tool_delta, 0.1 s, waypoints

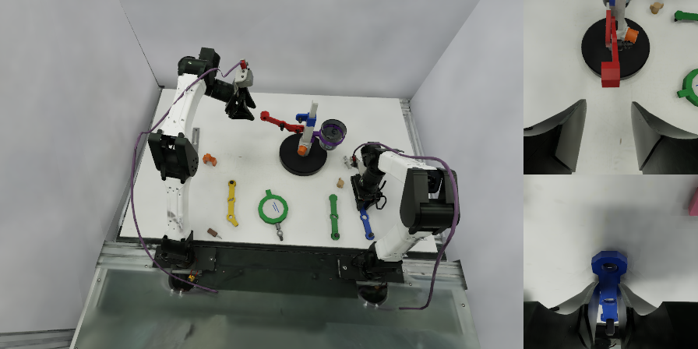R 367 915 360, 2 100 -8, 100 -1 9, 20. L -32 680 602, 90 43 -4, -4 0 -100, 47. Camera 930, 0 88 47, 100 0 0

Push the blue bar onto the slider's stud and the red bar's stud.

R500500499500500499480 L500501518499500501499
